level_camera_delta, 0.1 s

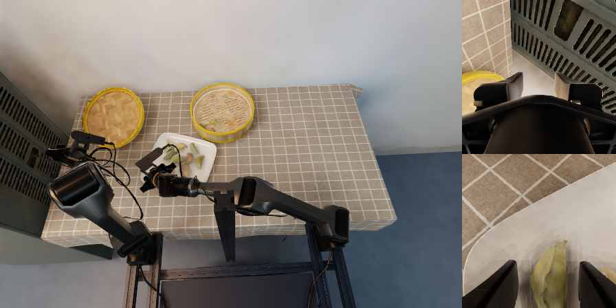R -303 902 409, -46 73 50, 73 -1 68, 36. L -588 787 449, -73 41 55, -59 -78 -20, 42. Camera 936, -1 88 48, 100 1 0

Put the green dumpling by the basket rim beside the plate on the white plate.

R505483494500500500501 L500500500500500500499
